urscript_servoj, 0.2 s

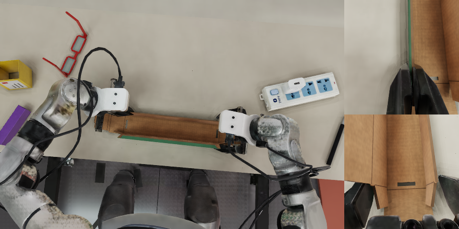R joints -33 -48 27 6 10 16 75, 264 -105 22, -2 67 -74, 100 0 -3, 68. L joints -44 60 -47 13 -27 10 -65, 281 112 28, 2 -67 -74, -100 -3 0, 2. Camera 132 -12 852, 19 3 -98, 14 -99 0
servoj([-0.5688, -0.8327, 0.4673, 0.0962, 0.1783, 0.2792, 1.3111]) # right
rq_move(42) # right
servoj([-0.7684, 1.0487, -0.8185, 0.2242, -0.4674, 0.1747, -1.1408]) # left
rq_move(247) # left

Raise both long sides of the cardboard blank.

servoj([-0.5565, -0.8265, 0.4885, 0.0810, 0.1854, 0.2640, 1.2777]) # right
rq_move(74) # right
servoj([-0.7684, 1.0480, -0.8248, 0.2185, -0.4632, 0.1816, -1.1412]) # left
rq_move(255) # left
